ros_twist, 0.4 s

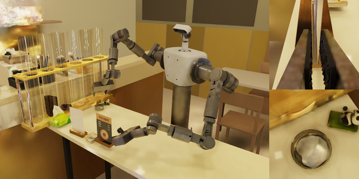R 497 -462 146, -1 -68 -74, -100 1 0, 94. L 641 176 93, 39 -78 -48, -90 -44 0, 6. Base. Camera 1114 1397 889, -43 -84 -34, -89 45 0

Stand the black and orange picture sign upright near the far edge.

right_twist: {linear: {x: 0.000, y: 0.000, z: 0.000}, angular: {x: 0.00, y: 0.00, z: 0.00}}
right_gripper: {position: 0.094}
left_twist: {linear: {x: 0.001, y: 0.007, z: -0.068}, angular: {x: 0.01, y: 0.01, z: 0.01}}
left_gripper: {position: 0.000}
cmd_vel: {linear: {x: 0.000, y: 0.000}, angular: {z: 0.000}}
